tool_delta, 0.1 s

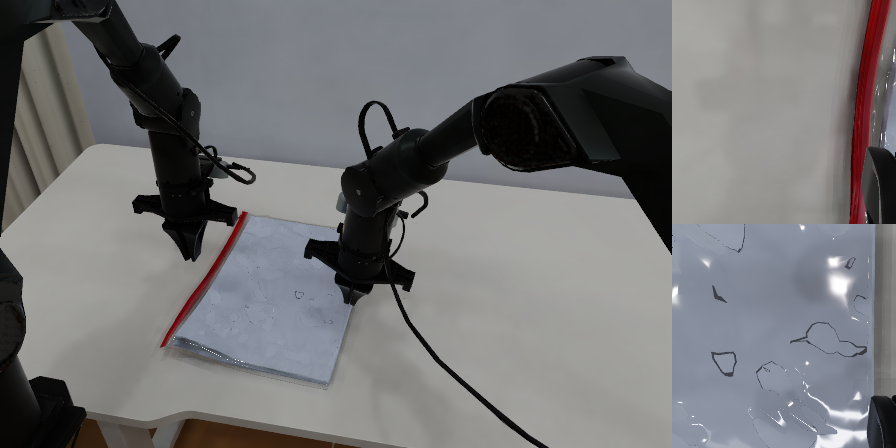R 23 587 580, -12 97 20, 95 17 -26, 0. L -208 560 640, -2 100 -5, 98 1 -22, 0. Camera 635, 0 62 78, 100 0 0

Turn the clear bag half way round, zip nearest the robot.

R462483484497495494500 L535514502498506498500
